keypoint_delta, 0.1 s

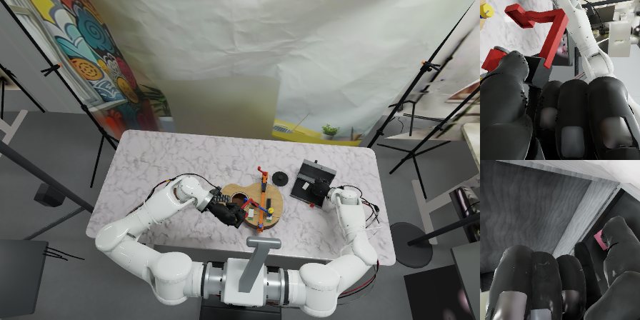R 455 1370 613, 20 95 24, 77 0 -64, 28, tips 18 -136 208, 30 -157 194, 12 -122 113, 25 -126 115, 25 -115 98. L 6 1056 360, 56 73 39, 68 -14 -72, 15, tips -8 154 187, 1 166 190, -9 130 109, -4 126 98, 9 126 85. Camera 1416, 0 87 50, 100 0 0

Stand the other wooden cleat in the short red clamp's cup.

R500508498497501503504501497t500500500i500500500 L500500500489502511511498489t500500500i500500500r500500500
